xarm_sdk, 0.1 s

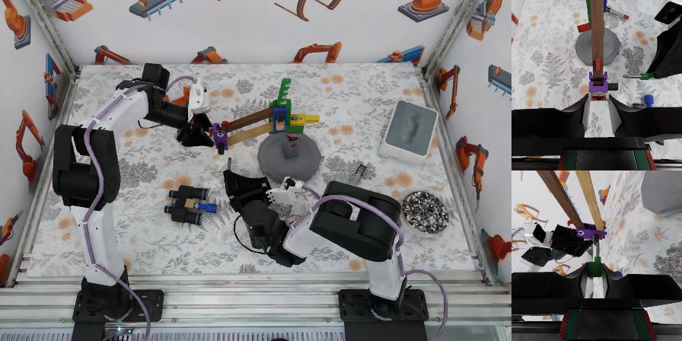R 288 49 106, 97 23 -10, -4 -25 -97, 27. L 407 106 116, 1 -88 -47, -100 -1 0, 36. Camera -177 -3 948, 50 -1 -87, 0 -100 1
right.set_servo_cartesian([287.8, 49.0, 106.2, -95.8, -13.4, -75.4])
right.set_gripper_position(253)
left.set_servo_cartesian([407.3, 105.5, 116.1, -179.7, -61.8, -89.8])
left.set_gripper_position(334)

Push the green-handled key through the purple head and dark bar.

right.set_servo_cartesian([299.2, 61.2, 137.4, -91.3, -6.0, -76.0])
right.set_gripper_position(0)
left.set_servo_cartesian([407.3, 105.5, 116.1, -179.8, -61.7, -89.7])
left.set_gripper_position(0)
